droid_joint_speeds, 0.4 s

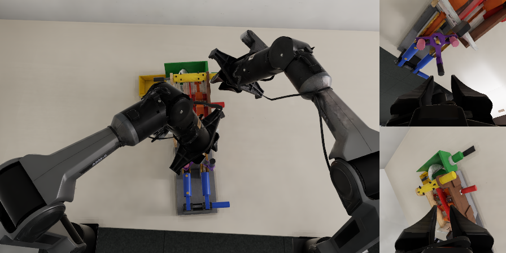R joints 21 106 -89 33 56 30, 387 -38 192, 19 54 -82, -34 -75 -57, 21. L joints -50 97 -79 -20 67 -93, 199 -13 187, -11 -34 -93, 81 -58 12, 30. Camera -3 12 840, 38 3 -93, 5 -100 -1

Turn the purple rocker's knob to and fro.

[0.00, 0.00, 0.00, 0.00, 0.00, 0.00, 0.78, -0.03, 0.03, 0.04, 0.00, -0.07, -0.01, 0.68]
